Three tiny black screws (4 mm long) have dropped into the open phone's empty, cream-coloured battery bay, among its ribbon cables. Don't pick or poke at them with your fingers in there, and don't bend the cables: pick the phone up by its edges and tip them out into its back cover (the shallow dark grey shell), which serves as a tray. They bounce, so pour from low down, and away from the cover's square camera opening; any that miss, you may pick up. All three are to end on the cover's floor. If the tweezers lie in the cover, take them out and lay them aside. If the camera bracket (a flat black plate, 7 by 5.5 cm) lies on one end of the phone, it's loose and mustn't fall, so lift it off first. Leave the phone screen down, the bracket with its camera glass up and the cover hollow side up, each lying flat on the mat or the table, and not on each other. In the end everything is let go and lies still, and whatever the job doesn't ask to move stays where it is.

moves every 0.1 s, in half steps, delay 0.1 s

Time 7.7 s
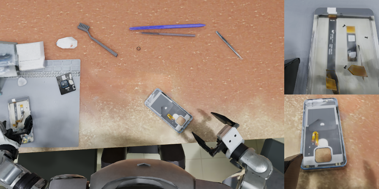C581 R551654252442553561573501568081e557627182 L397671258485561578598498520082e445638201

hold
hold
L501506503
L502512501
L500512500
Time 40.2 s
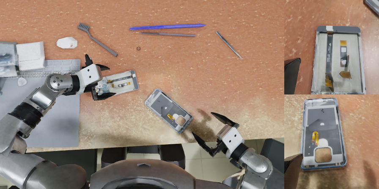C581 R551654252442553561573501568081e557627182 L481658286577562517524497403080e429611239

L502488505
L503492503
L502496501
L502496501
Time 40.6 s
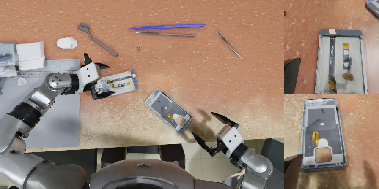C581 R551654252442553561573501568081e557627182 L482657287577561518524499403080e429611239

hold
hold
hold
hold
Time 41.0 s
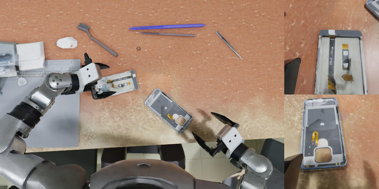C581 R551654252442553561573501568081e557627182 L482657287577561518524499403080e429611239

hold
hold
hold
hold
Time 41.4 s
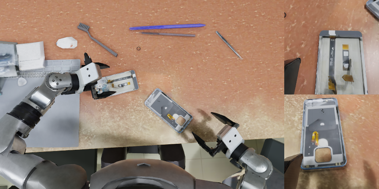C581 R551654252442553561573501568081e557627182 L482657287577561518524499403080e429610239

hold
hold
hold
hold
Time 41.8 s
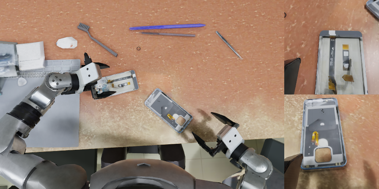C581 R551654252442553561573501568081e557627182 L482657287577561518524499403080e429610239

done
